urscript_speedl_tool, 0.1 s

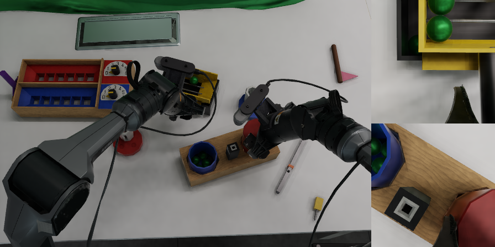R 134 761 297, -28 93 23, 65 0 76, 64. L -46 782 380, 11 94 32, 95 0 -32, 43. Camera 858, -3 92 39, 100 4 0

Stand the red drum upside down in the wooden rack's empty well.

speedl(in_tool([-0.033, -0.001, 0.056, -0.01, 0.15, -0.04]), a=5) # right
rq_move(121) # right
speedl(in_tool([0.000, 0.000, 0.000, 0.00, 0.00, 0.00]), a=5) # left
rq_move(147) # left
